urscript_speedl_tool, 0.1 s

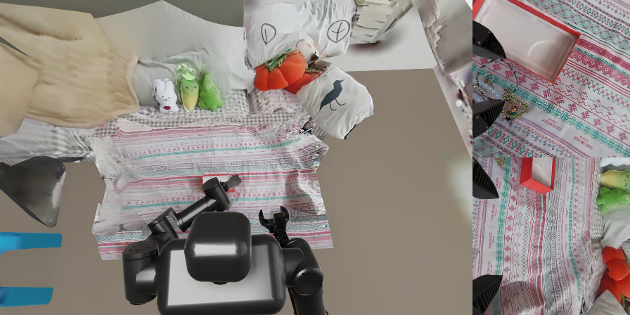R 180 1322 268, -16 54 82, 98 1 19, 94. L -74 1393 348, 5 99 13, 51 9 -86, 57. Camera 1486, 0 92 38, 100 0 0

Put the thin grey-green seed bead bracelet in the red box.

speedl(in_tool([0.000, 0.000, 0.000, 0.00, 0.00, 0.00]), a=5) # right
rq_move(0) # right
speedl(in_tool([0.025, -0.129, -0.009, 0.09, 0.09, -1.22]), a=5) # left
rq_move(118) # left
